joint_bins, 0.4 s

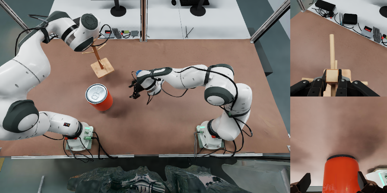R joints 49 29 18 -112 92 164 61, 293 127 142, -7 72 -69, -100 -9 1, 89. L joints -14 -16 -16 -120 32 119 -73, 531 361 464, 50 34 -79, 54 -84 -2, 23. Camera -166 13 1167, 38 -1 -93, -1 -100 1

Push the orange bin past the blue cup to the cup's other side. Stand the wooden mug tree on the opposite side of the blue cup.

115 99 125 100 119 113 134 255 117 127 121 127 123 135 139 0
